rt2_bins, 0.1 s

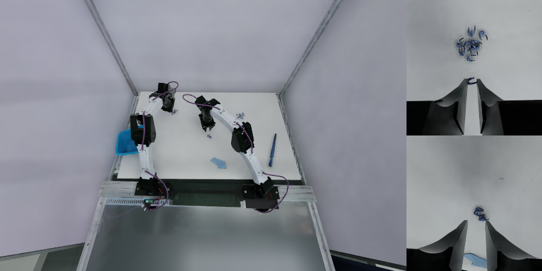R 388 2 55, 18 8 -98, 32 -95 -2, 29. L 527 265 69, 51 -11 -85, -21 -98 -1, 18. Camera -161 13 952, 49 2 -87, 3 -100 0

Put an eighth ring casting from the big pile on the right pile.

0 128 128 124 127 130 128 175 133 125 126 128 128 128 255
